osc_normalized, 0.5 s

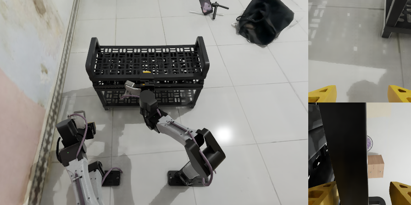R 407 -11 299, 100 2 3, -3 -4 100, 46. L 218 286 159, 75 12 -64, 17 -99 1, 47. Camera -117 -35 940, 51 -1 -86, 0 -100 2

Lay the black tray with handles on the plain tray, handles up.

[-0.193, -0.006, -0.048, -0.019, -0.003, 0.000, -0.22, 0.000, 0.000, 0.000, 0.000, 0.000, 0.000, 0.00]
